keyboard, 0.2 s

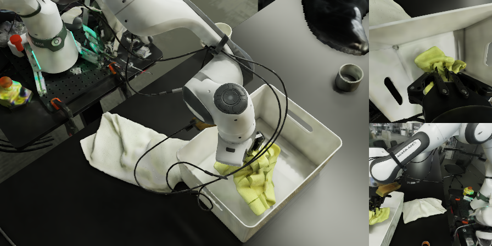R 165 974 519, 20 97 12, 87 -24 43, 24. Camera 1101, 0 84 55, 100 0 0

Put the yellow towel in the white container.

> f12 x17
